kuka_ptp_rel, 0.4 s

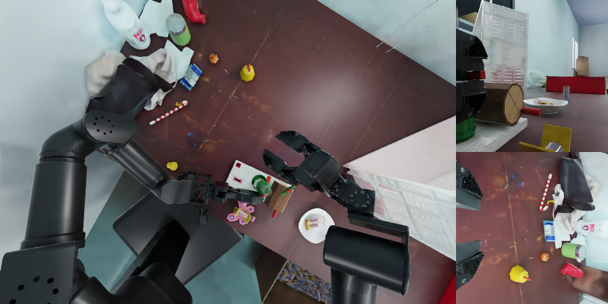R joints -82 -16 71 -78 -35 40 61, 497 137 223, -13 70 -70, 98 19 1, 42. L joints -60 54 -122 -125 -34 38 39, 363 6 102, 66 -75 3, 2 -3 -100, 13. Camera 406 224 778, -4 -4 -100, 77 -63 0

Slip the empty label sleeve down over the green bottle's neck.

R: GRIP(40.7)
L: PTP_REL {A1 -0.34, A2 0.28, A3 -0.12, A4 -0.03, A5 -0.15, A6 -0.25, A7 -0.17}
L: GRIP(0.0)
